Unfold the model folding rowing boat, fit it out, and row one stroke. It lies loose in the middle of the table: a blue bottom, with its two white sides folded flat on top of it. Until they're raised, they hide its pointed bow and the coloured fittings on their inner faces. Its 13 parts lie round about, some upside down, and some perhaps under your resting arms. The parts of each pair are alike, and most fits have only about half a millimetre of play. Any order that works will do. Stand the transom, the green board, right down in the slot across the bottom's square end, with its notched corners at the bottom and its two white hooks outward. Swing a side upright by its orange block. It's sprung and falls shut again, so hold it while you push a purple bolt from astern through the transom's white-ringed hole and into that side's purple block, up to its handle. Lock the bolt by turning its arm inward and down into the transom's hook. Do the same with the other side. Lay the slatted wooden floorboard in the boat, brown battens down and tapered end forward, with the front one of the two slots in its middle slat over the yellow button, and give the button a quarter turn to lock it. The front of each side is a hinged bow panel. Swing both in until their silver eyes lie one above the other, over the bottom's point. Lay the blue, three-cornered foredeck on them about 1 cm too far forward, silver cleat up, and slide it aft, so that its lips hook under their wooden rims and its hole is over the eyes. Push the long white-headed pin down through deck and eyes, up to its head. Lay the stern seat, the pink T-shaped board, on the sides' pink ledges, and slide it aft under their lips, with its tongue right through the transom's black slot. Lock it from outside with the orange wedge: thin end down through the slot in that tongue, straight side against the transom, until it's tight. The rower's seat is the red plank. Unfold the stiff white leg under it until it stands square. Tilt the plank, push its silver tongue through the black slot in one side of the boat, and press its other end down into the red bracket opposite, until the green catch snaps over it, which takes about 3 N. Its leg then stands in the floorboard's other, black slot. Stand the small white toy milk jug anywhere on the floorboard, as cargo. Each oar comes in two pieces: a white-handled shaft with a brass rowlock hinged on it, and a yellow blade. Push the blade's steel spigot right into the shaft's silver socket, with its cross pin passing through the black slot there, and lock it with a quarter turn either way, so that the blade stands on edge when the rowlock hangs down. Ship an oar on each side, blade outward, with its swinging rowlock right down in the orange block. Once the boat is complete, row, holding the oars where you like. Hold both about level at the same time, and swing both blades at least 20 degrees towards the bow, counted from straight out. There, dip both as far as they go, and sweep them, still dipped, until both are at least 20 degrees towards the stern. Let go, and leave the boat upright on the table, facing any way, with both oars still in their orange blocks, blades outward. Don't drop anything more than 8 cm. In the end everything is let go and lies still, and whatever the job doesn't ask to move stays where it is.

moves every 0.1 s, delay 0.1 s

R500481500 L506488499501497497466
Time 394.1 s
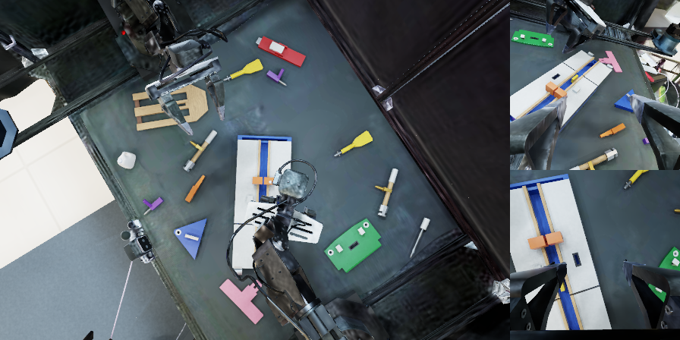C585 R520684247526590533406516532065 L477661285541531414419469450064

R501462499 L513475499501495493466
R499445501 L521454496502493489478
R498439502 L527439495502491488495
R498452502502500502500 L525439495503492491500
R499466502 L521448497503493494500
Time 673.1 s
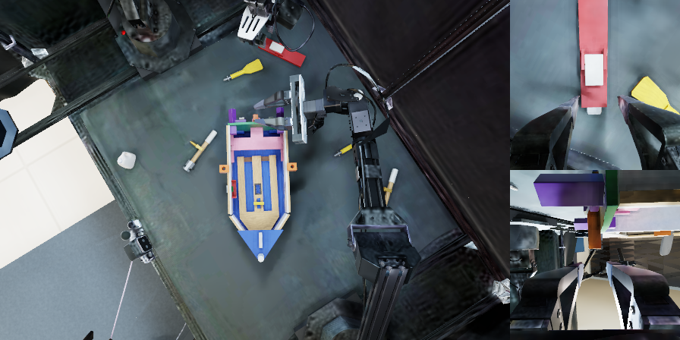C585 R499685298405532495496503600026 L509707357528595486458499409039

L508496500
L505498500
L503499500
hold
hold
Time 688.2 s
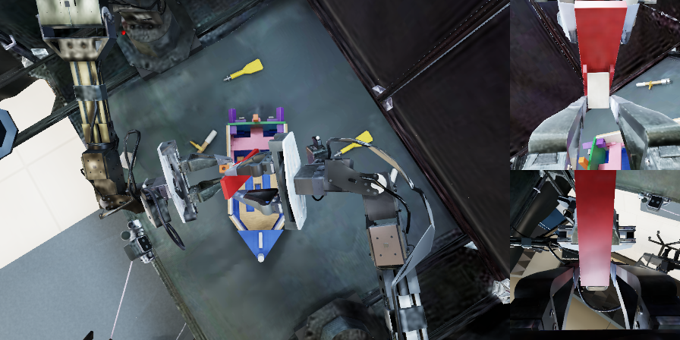C585 R488634256414550506479453586034 L490646264597500524521544413021

R492505502505511480490 L499499499498494510490
R493505503506511480490 L499500499498494510490
R493507504505510479490 L499500500498494509490
R495508505505510479490 L499501500498494509490
R497506505505508483490 L501501501499495508490
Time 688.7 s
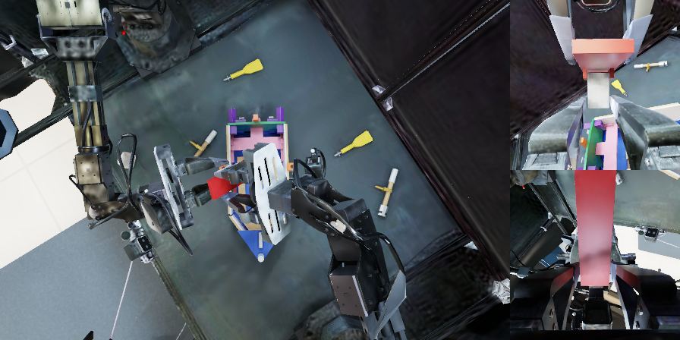C585 R485635256436573524481454587034 L488645263594517530520544412021

R498507505504506486490 L502501501500495506490
R500505504503503491490 L502501501500497503490
R501504504502501494490 L503501501
R502504504501501497490 L503501501
R502504504 L503501501
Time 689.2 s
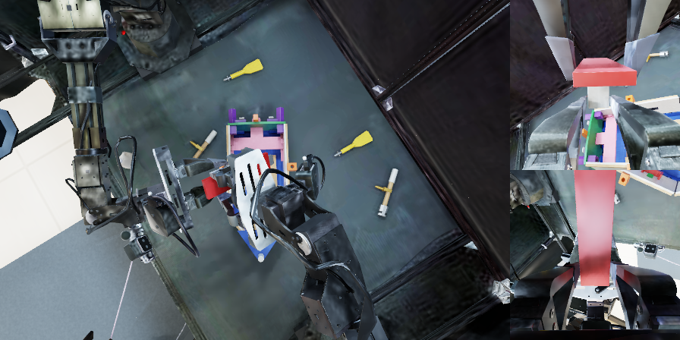C585 R484636256443577528480454586034 L488645263592521532520545413021

R502504505 L503501502
R502504505 L503502501
R502503504 L502501501
R501503504
R500503503
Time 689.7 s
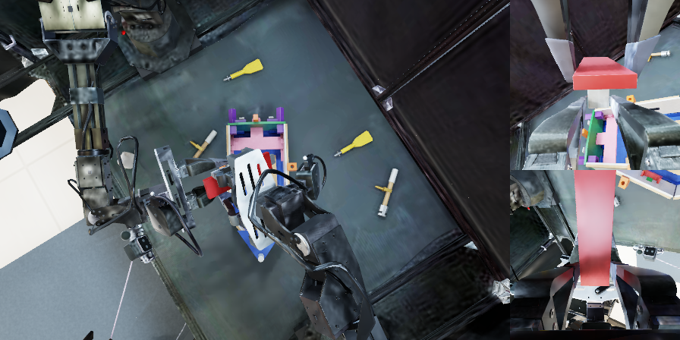C585 R484636256444578528479453586034 L489646264592521533521545413021

R500502503
R500502502
R500501502
R500502501
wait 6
L500500499500500500518
L500499499500500500518
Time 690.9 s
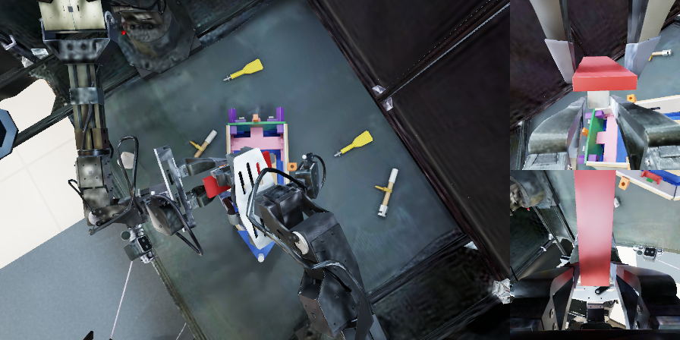C585 R484637256444578528479454586034 L489645264592521533521544413029

L500499500500500500515
hold
L499502501
L499502500
hold
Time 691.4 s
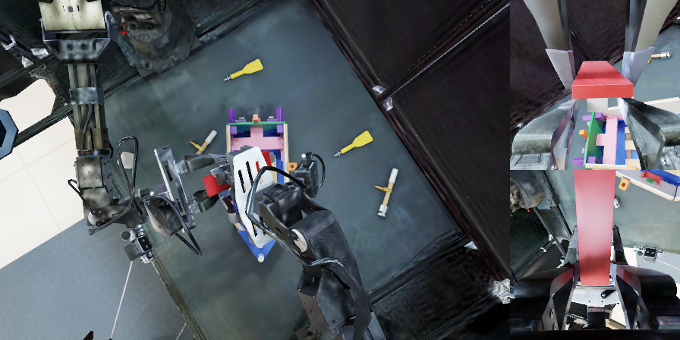C585 R484637257444578528479454586034 L489645264592521533521544413038

L493500498
L487498496
R502512499497502498490 L478500497499502500500
R501525499493503496490 L471503497497506501500
R501538499489505494490 L471509504494510501500
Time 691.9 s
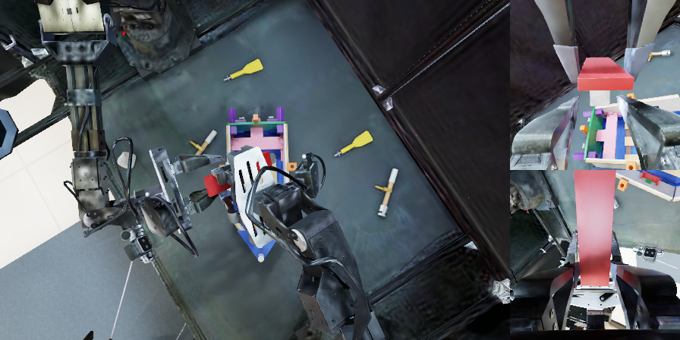C585 R485639257446580528481456588034 L484646263592522532521543412038

R500546499487506493490 L475512513492512502500
R499548498487505493490 L481514517491512502500
R499548497487505493490 L482516519491513502500
R499549497487505493490 L482518519491513502500
R499548497487505493490 L481518519492514502500
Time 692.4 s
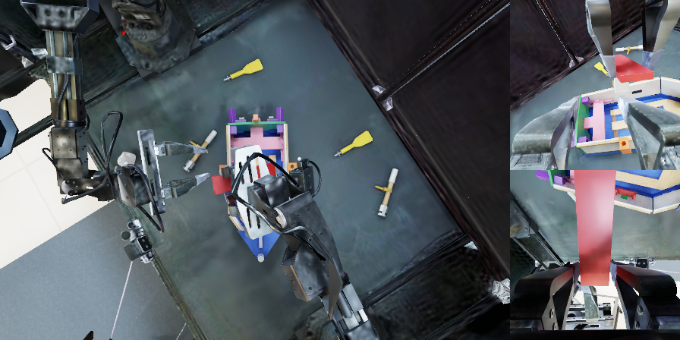C585 R486659257457589516488477596034 L476653269595528510502528404038

R499548496487505492490 L481519519492514502500
R499548496487506492490 L482519519492514502500
R500547495487506493490 L482519518492514502500
R500547495488505493490 L480523521491516502500
R502548496488504493490 L478526524490518502500
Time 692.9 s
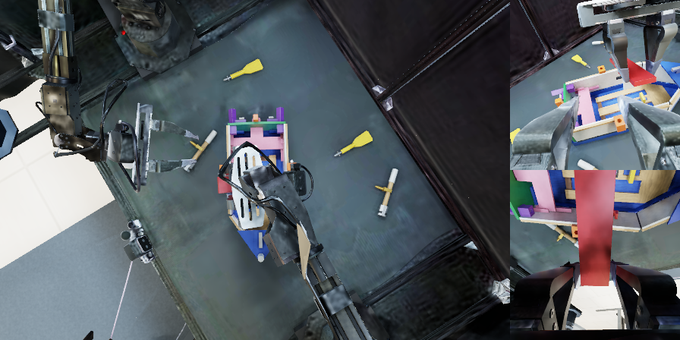C585 R487675257466594505495493600034 L470660276595531489485514402038

R500533495492502495490 L483519517494513501500
R500524495495501497490 L484519517495513501500
R501519496 L485520518494513500500
R501519495 L485520518494513500500
R502520496 L486518515496512500500
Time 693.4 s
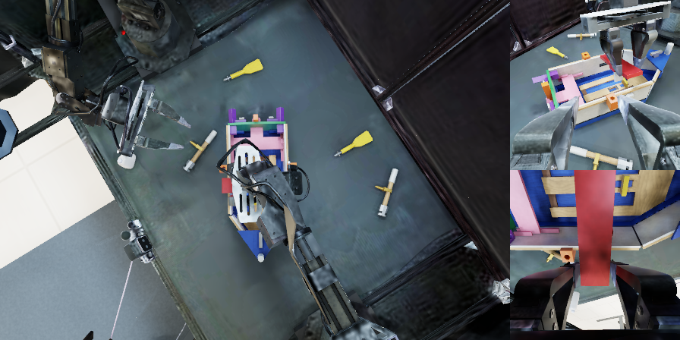C585 R487686256470595500498500600034 L463668284589530465465497407038

R502519496 L489516514497509500500
R501516496 L492514511499507499500
R502515497 L495510507501504499500
R501514497499499498490 L498507504502503498500
R502514497 L499506504503502498500
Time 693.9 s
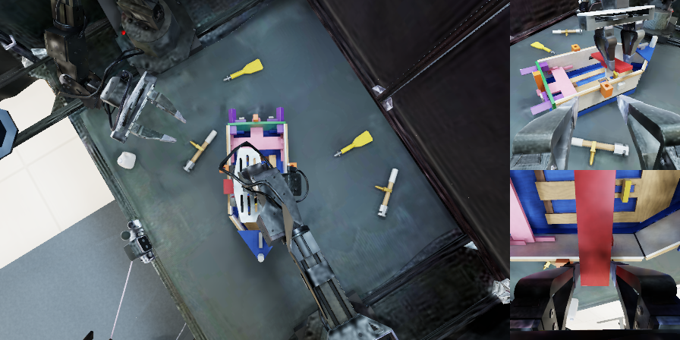C585 R488691256470595499498500600034 L461670286586529458459493409038

R502514496 L499506504503501499500
R503512496 L498505503
R502511496 L499505504503501499500
R501512496 L499504503
R501510496 L500504502
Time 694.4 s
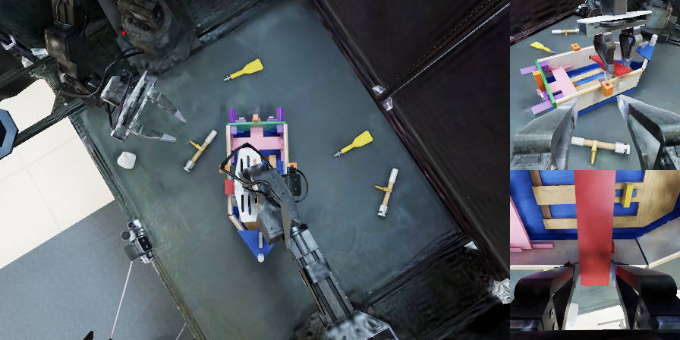C585 R488694256471596500498500600034 L461671287586529458458494409038

R502508496 L500502501
R501505497
R501505497
R501505496
R501504497
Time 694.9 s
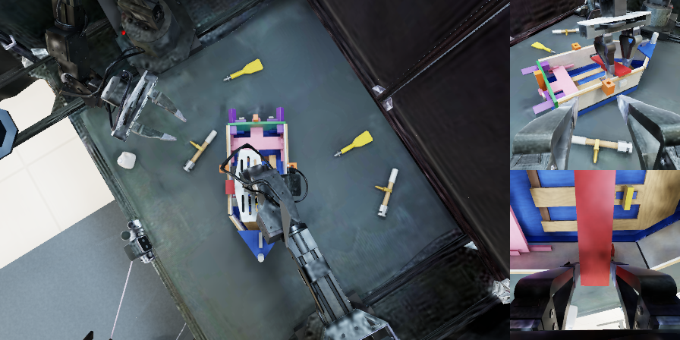C585 R488696255471596499498501600034 L461672287586529458458495410038

R501502498
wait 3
R502501500
R504502500
R503501500
R503500501
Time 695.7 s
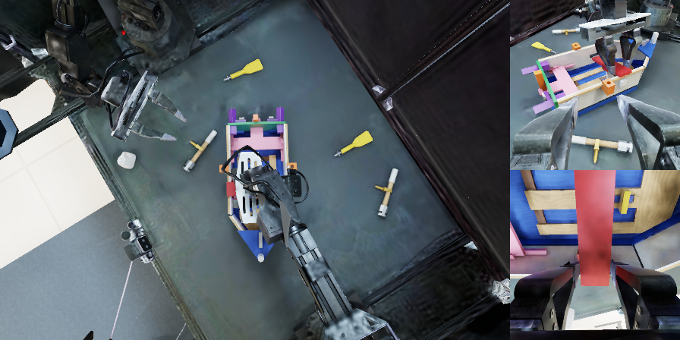C585 R489697255471596498497501600034 L461672287586529458458495410038

R503499502
R503499502
R503499502
R502499501
R502499502
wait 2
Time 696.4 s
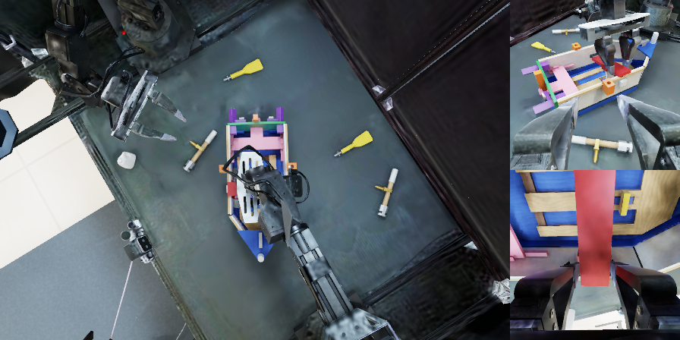C585 R490697255471596498497501600034 L461672287586529458458495410038

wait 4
R499498500
hold
hold
R500499500
R501498500
R502499500
R504499500
R504499500
R504499501
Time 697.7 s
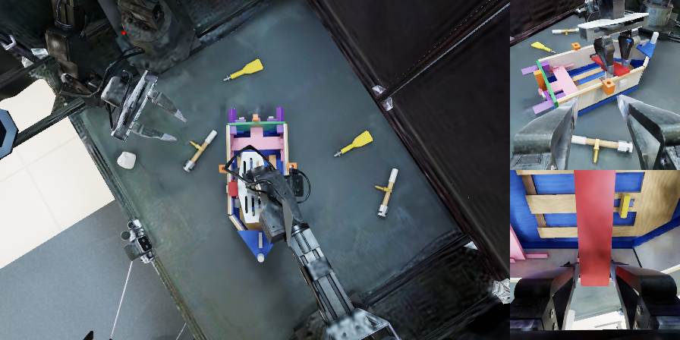C585 R490697255472596498497501600034 L461672287586529458458496410038

R504500501
R504499501
R504499501
R504498501
R505497501
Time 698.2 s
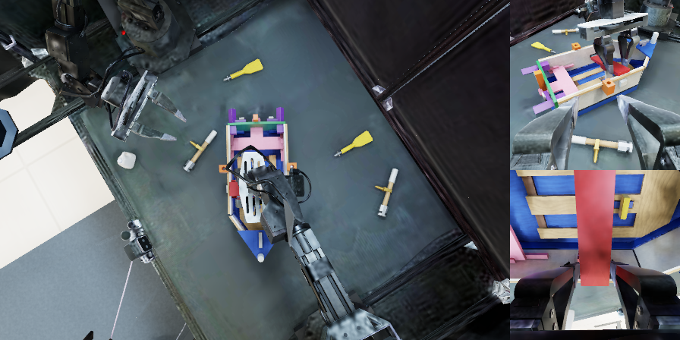C585 R490697255471596498497501600034 L461672287586529458458496410038

R505497501
R505499501500501499490
R505500501
R504502501
R503502500
R503502501
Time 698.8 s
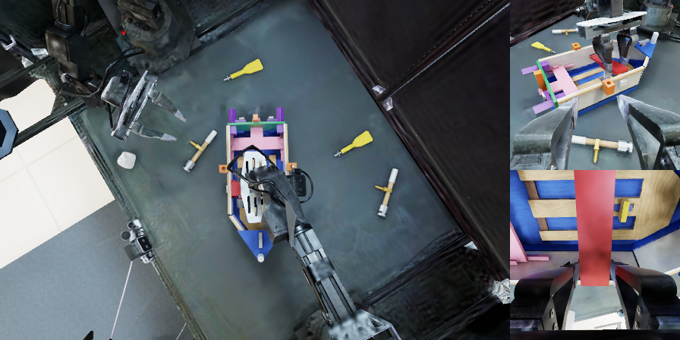C585 R492697255472596498497501600034 L461672287586529458458496410038

R503501501
R503501500
R503501500
R502501500
R502501500
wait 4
R500502500500500498490
R500504500
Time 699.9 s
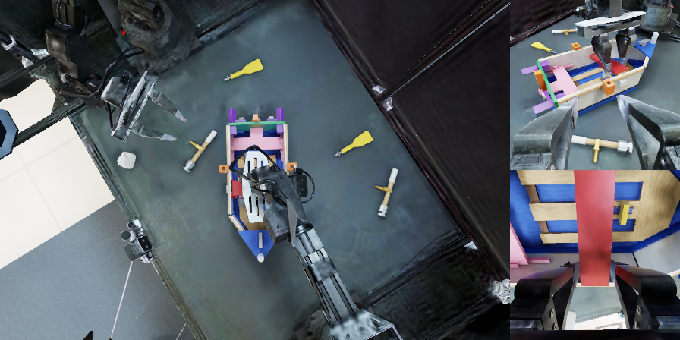C585 R493697255473596498497501600034 L461672287586529458458496410038

R499505499501499496490
R499507499500499494490
R499509499500500492490
R500510501500500492490
R499510501500500492490
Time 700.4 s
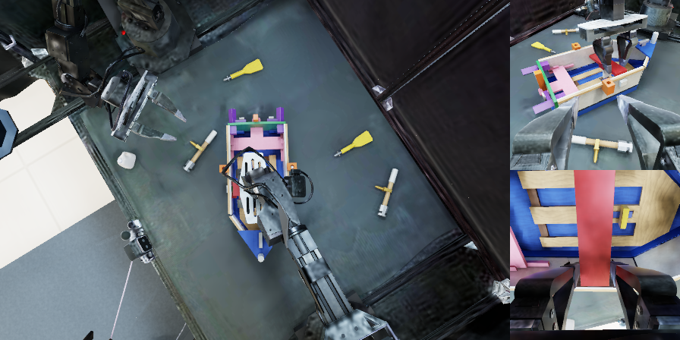C585 R492699255480598500497500600034 L461672287586529458458496410038

R500510500499500493490
R500509500499500493490
R500508501499500494490
R501508500499500495490
R501507501499501495490
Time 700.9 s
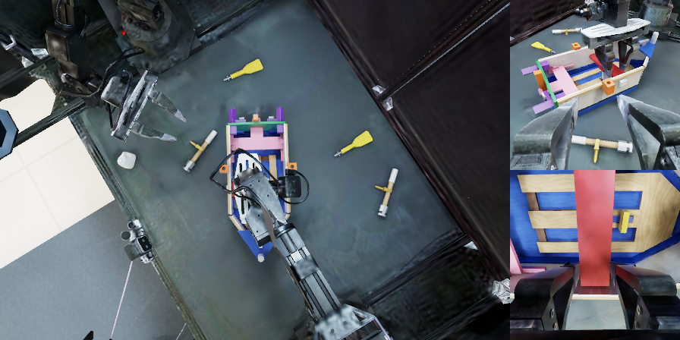C585 R492701255488599500496500600034 L461672287586529458458496410038

R500507501500501495490
R500508500500501495490
R500509500499501495490
R500511500499501495490
R500509500499500496490
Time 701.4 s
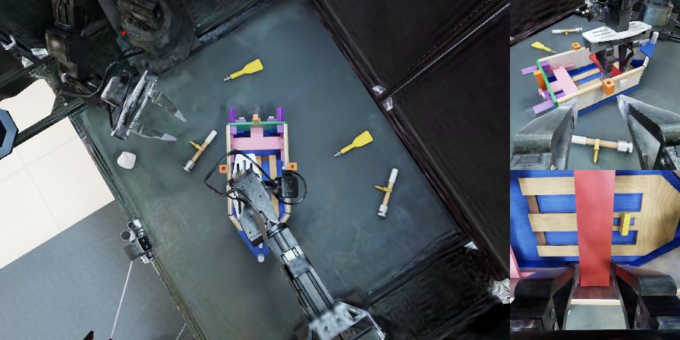C585 R492703255494600500497499600034 L461672287586529458458496410038

R501511499499500496490
R501512499499499496490
R501512499499500496490
R500511499499500497490
R500511498499500497490
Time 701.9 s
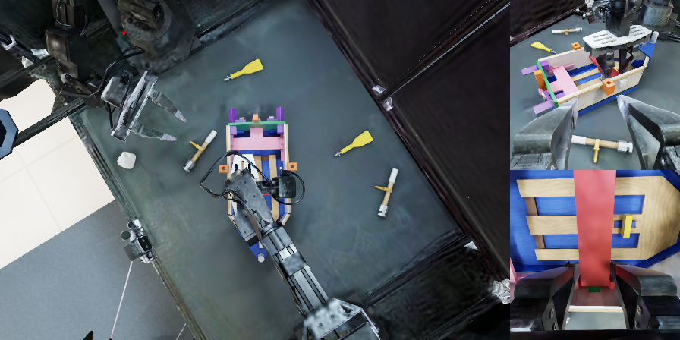C585 R492704255497600501497499600034 L461672287586529458458496410038

R500510498499500497490
R500510499
R501510499498500498490
R500510498
R501510498
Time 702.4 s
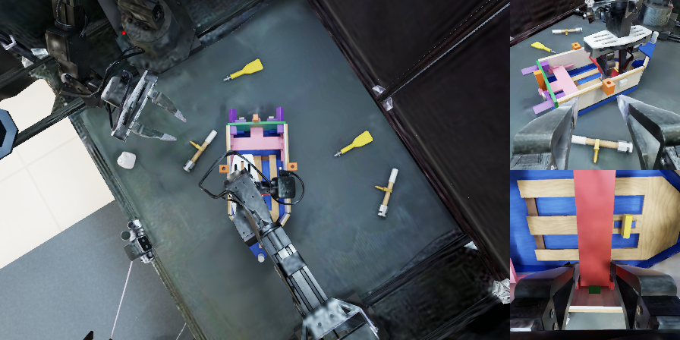C585 R492704255497600501497499600034 L461672287586529458458496410038

R500510498
R501510499
R500510498
R501510499
R501510499
R501511498
R501510498
R500510498
R501511498
R500506499 L495500499503503501512
R500502500 L492500498506506503512
R500503500499500498523 L486499496510511505507
R499503500499500498523 L481499494513513507500
